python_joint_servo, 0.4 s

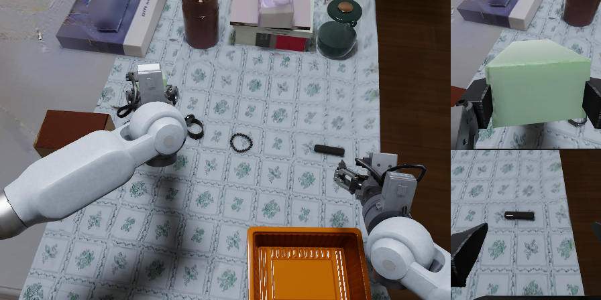R joints -23 33 -33 116 85 -16 55, 569 -215 214, 82 0 -57, 0 -100 0, 97. L joints 2 -48 41 -93 -97 17 -71, 684 276 245, 76 30 -58, 31 -95 -7, 67. Camera 92 20 1015, 50 7 -86, 14 -99 0
right.servo_j([-0.403, 0.575, -0.578, 2.024, 1.490, -0.271, 0.968])
right.gripper.move(0.097)
left.servo_j([0.027, -0.835, 0.714, -1.626, -1.692, 0.305, -1.243])
left.gripper.move(0.067)

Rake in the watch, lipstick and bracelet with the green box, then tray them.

right.gripper.move(0.098)
left.servo_j([0.152, -0.876, 0.677, -1.605, -1.458, 0.069, -1.525])
left.gripper.move(0.026)
